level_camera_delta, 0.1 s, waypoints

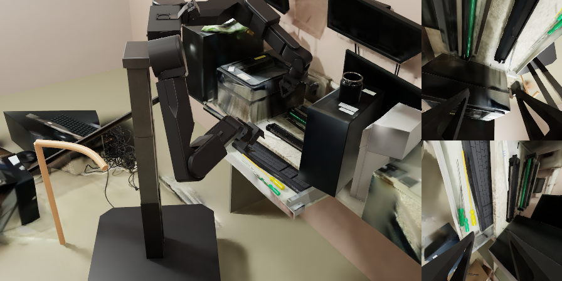R 189 1066 1536, 58 71 41, 60 -71 38, 59. L 332 944 1759, -20 94 26, -60 10 -80, 84. Base. Camera 1154, 0 56 83, 100 0 0

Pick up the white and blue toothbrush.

R499501500500500500501 L499499500500500500499 B514505495
